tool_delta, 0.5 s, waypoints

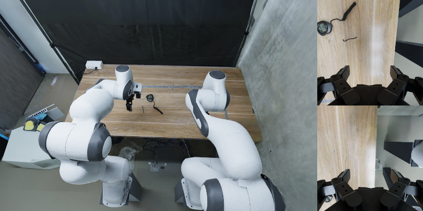R 249 874 508, 0 100 -1, -3 -1 -100, 85. L -189 953 622, 0 100 -2, -2 -2 -100, 85. Camera 1175, -1 84 54, 100 1 0

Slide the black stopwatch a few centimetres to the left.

L602340595501501500500
